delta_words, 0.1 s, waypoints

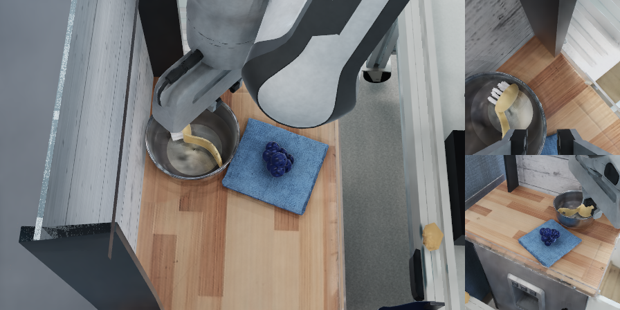R -12 720 368, -6 99 -8, 67 11 73, 23. Camera 798, 0 93 37, 100 0 0

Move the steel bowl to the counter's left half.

R left 1 down 17 near 1 tipaway 0 open 2
